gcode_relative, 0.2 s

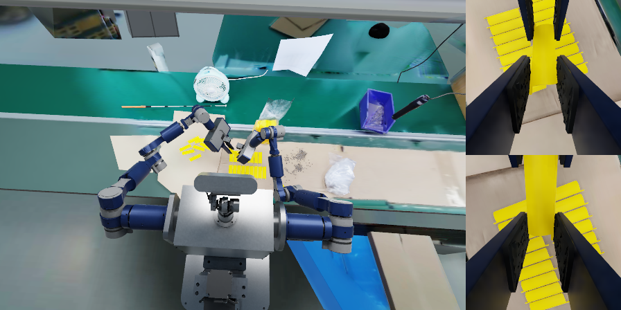R 432 -39 114, 12 32 -94, 94 -34 0, 20. L 451 16 132, -18 -50 -85, -94 34 0, 20. Camera -171 -26 1278, 46 2 -89, 6 -100 1

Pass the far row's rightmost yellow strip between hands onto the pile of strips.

T1 G91 G1 X-1.6 Y0.7 Z-1.4 A-0.2 B-0.1 C0.7 S18.1
T2 G91 G1 X0.0 Y0.2 Z-0.3 A0.0 B-0.1 C-0.2 S16.1
